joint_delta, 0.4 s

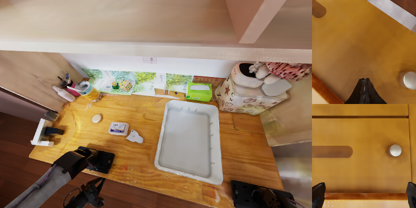R joints 152 146 74 -73 23 -16, -132 -206 125, 85 0 -52, 0 100 -1, 89. L joints 172 144 52 -58 -16 -38, -88 315 114, 78 -40 -48, 0 77 -64, 0. Camera 52 5 744, 46 17 -87, 19 -98 -9

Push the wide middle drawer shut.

R500500500500500500501 L514485610390478509579
